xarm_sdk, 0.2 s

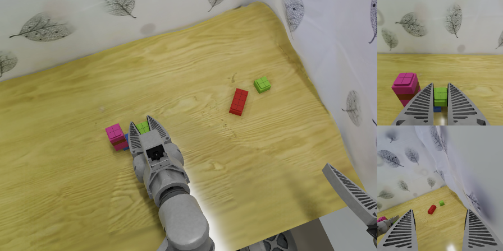R 291 -253 220, 92 1 -39, -13 -94 -32, 119. L 553 92 53, 86 8 -51, 10 -100 0, 32. Camera 234 78 831, 34 -11 -93, -30 -95 0
right.set_servo_cartesian([290.8, -253.2, 219.8, -140.5, -59.5, -43.1])
right.set_gripper_position(840)
left.set_servo_cartesian([552.8, 92.2, 53.4, -179.6, -59.3, 5.1])
left.set_gripper_position(225)

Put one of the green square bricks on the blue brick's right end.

left.set_servo_cartesian([552.8, 91.3, 52.1, -180.4, -59.3, 5.9])
left.set_gripper_position(0)
